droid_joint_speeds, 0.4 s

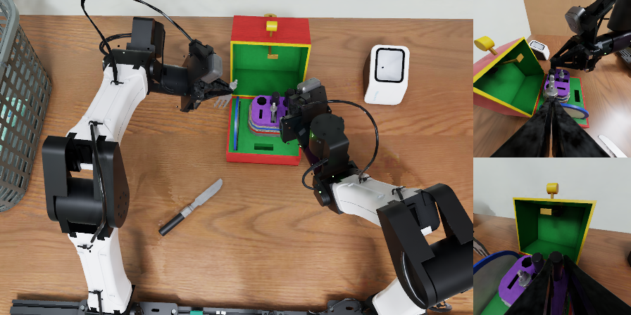R joints 23 101 39 48 4 2, 446 -85 143, 93 29 -24, 30 -95 -1, 16. L joints -4 123 98 -44 64 67, 446 52 175, 6 -91 -42, -100 -7 -1, 5. Camera 27 26 893, 35 1 -94, 0 -100 -1

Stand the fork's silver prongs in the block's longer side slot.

[-0.01, 0.07, -0.03, 0.10, 0.00, 0.00, 1.00, 0.00, 0.00, 0.00, 0.00, 0.00, 0.00, 1.00]
